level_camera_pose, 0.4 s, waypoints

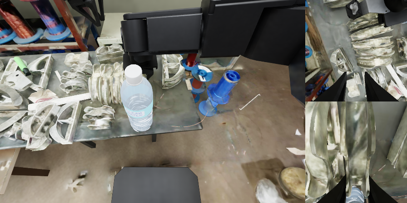R -37 381 315, 1 100 0, 100 -1 9, 30. L -164 233 425, 25 97 -5, -19 -1 -98, 29. Base. Camera 456, 0 87 50, 100 0 0
R491595329501600500600499509030 L459558356525597495481499402029 B500500500

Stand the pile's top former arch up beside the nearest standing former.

R490595329501600501600499509045 L459558356525597494481499402030
